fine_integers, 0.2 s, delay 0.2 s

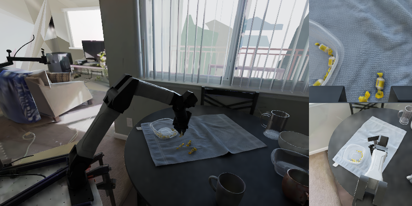R 522 0 94, 50 25 -83, 48 -88 2, 13. Camera 7 -527 587, 50 77 -40, 84 -54 0
52178,-1,9445,-27961,-7146,-8664,1309

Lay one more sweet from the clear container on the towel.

51857,-4421,7863,-28954,-4213,-9749,942
